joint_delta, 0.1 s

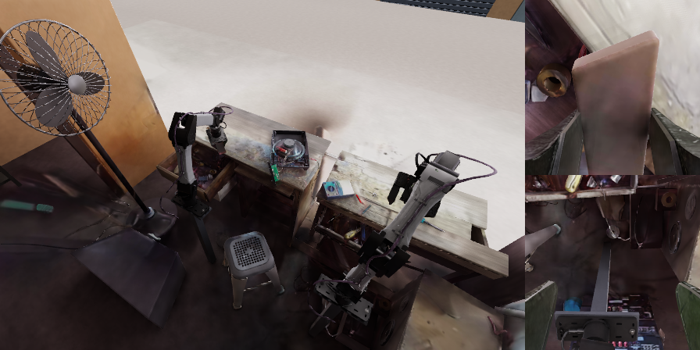R joints -12 85 111 -88 -6 -10, 275 -445 311, 48 1 -88, 0 -100 -2, 87. L joints 16 106 75 -36 -12 -38, 384 525 63, 31 31 -90, 82 -57 9, 46. Camera -389 -285 982, 57 37 -74, 54 -84 0

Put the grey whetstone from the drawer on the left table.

L452576622368422275454
